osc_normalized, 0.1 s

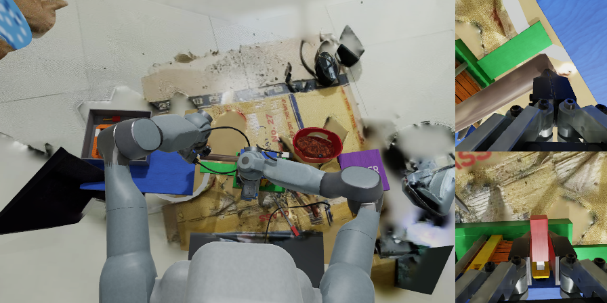R 402 -48 128, -1 0 -100, 5 100 0, 16. L 517 143 168, 2 -1 -100, 54 84 0, 0. Camera 71 31 1518, 33 1 -95, 6 -100 1

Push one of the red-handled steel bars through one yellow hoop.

[0.018, -0.002, -0.001, 0.000, 0.000, 0.000, 1.00, 0.000, -0.003, 0.000, 0.000, 0.000, 0.000, 1.00]
